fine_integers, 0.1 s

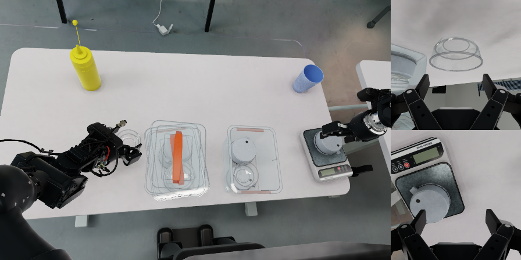R 366 -390 150, 6 3 -100, 17 98 4, 87. L 408 255 56, 54 -46 -70, 65 76 -1, 87. Camera 138 200 851, 34 -18 -92, -7 -98 17
36586,-38967,15013,2728,30733,567,8688,40799,25510,5561,8145,22365,-3512,8686

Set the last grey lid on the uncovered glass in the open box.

37234,-41465,14293,2143,30499,333,8737,40796,25496,5560,8146,22365,-3514,8739
